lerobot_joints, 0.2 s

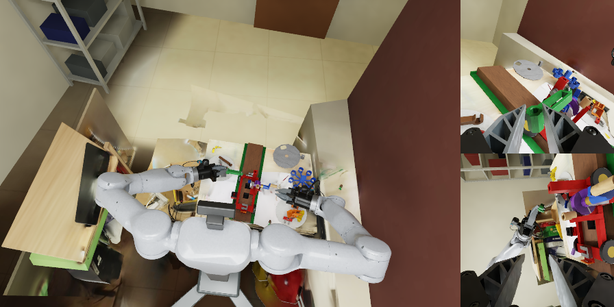R joints -31 3 -14 -98 122 47 50, 291 -239 206, 27 93 -24, -19 -19 -96, 27. L joints 27 -36 19 -96 -88 -15 -18, 412 11 136, 41 -87 -27, -76 -49 42, 19. Camera -155 -47 1355, 48 3 -88, 10 -99 2
{"right_j1.pos": -30.8, "right_j2.pos": 2.5, "right_j3.pos": -14.1, "right_j4.pos": -97.9, "right_j5.pos": 122.4, "right_j6.pos": 46.8, "right_j7.pos": 50.2, "right_grip.pos": 33, "left_j1.pos": 27.1, "left_j2.pos": -35.9, "left_j3.pos": 18.9, "left_j4.pos": -96.5, "left_j5.pos": -88.5, "left_j6.pos": -15.2, "left_j7.pos": -18.1, "left_grip.pos": 23}

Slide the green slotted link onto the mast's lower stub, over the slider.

{"right_j1.pos": -31.0, "right_j2.pos": -0.6, "right_j3.pos": -14.4, "right_j4.pos": -95.8, "right_j5.pos": 121.2, "right_j6.pos": 48.3, "right_j7.pos": 53.0, "right_grip.pos": 33, "left_j1.pos": 26.8, "left_j2.pos": -36.7, "left_j3.pos": 19.0, "left_j4.pos": -96.7, "left_j5.pos": -86.7, "left_j6.pos": -16.0, "left_j7.pos": -19.0, "left_grip.pos": 0}
